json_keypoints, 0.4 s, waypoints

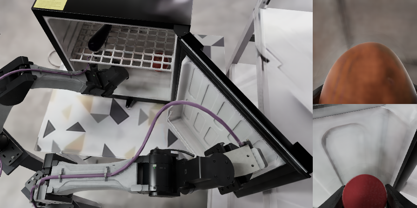R 422 -579 384, 78 -48 -40, -54 -84 -2, 36. L 517 71 109, 62 72 -32, 75 -66 -3, 68. Camera 184 -496 960, 34 28 -90, 64 -77 0
{"right": {"points": [328.3, -521.2, 432.3, 436.7, -555.9, 385.0, 406.9, -602.8, 383.8]}, "left": {"points": [443.4, -16.0, 146.5, 550.3, 41.9, 107.3, 484.2, 99.4, 109.7]}}

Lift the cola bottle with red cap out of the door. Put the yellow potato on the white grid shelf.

{"right": {"points": [325.8, -517.6, 440.7, 425.5, -567.5, 395.3, 415.0, -584.5, 395.1]}, "left": {"points": [443.4, -15.6, 144.2, 534.4, 56.9, 106.7, 498.7, 87.3, 108.2]}}
